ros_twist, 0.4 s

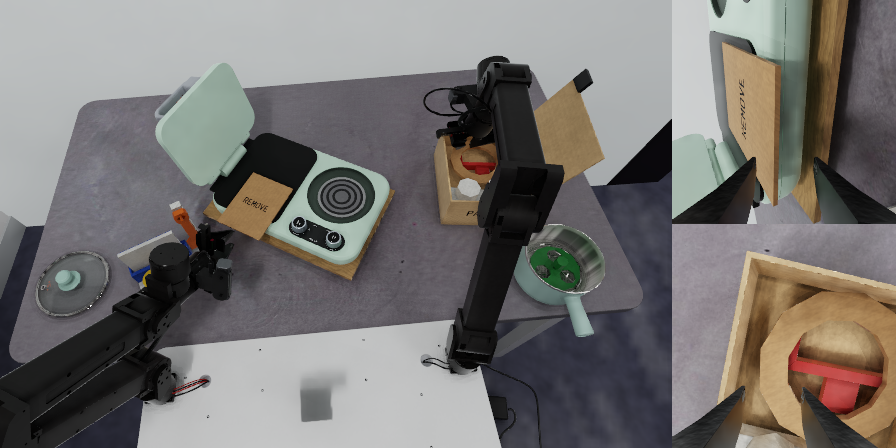R 449 -391 142, 24 0 -97, 5 -100 1, 34. L 272 160 107, 78 -45 -43, -38 21 -90, 35. Camera -146 -44 865, 50 -3 -87, -9 -100 -1

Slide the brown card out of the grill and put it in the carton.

right_twist: {linear: {x: 0.000, y: 0.000, z: 0.000}, angular: {x: 0.00, y: 0.00, z: 0.00}}
right_gripper: {position: 0.034}
left_twist: {linear: {x: 0.001, y: -0.001, z: -0.007}, angular: {x: 0.02, y: -0.02, z: -0.03}}
left_gripper: {position: 0.035}
